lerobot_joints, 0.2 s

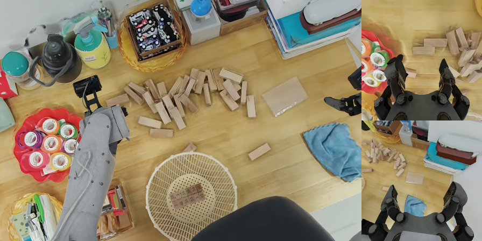R joints -108 -66 139 -120 -35 -37 63, 350 -453 228, 80 21 -56, 26 -96 2, 121. L joints 35 -78 -36 -61 43 33 -62, 560 118 57, 37 -2 -93, -3 -100 0, 83. Camera 209 49 1275, 20 -9 -98, -41 -91 0
{"right_j1.pos": -107.5, "right_j2.pos": -66.3, "right_j3.pos": 139.1, "right_j4.pos": -120.3, "right_j5.pos": -35.0, "right_j6.pos": -37.2, "right_j7.pos": 62.7, "right_grip.pos": 100, "left_j1.pos": 35.3, "left_j2.pos": -77.8, "left_j3.pos": -36.1, "left_j4.pos": -61.2, "left_j5.pos": 43.3, "left_j6.pos": 33.0, "left_j7.pos": -61.8, "left_grip.pos": 68}

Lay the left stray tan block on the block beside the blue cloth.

{"right_j1.pos": -107.5, "right_j2.pos": -66.3, "right_j3.pos": 139.1, "right_j4.pos": -120.3, "right_j5.pos": -35.0, "right_j6.pos": -37.2, "right_j7.pos": 62.7, "right_grip.pos": 100, "left_j1.pos": 35.3, "left_j2.pos": -78.1, "left_j3.pos": -36.4, "left_j4.pos": -60.0, "left_j5.pos": 43.2, "left_j6.pos": 32.8, "left_j7.pos": -61.2, "left_grip.pos": 69}
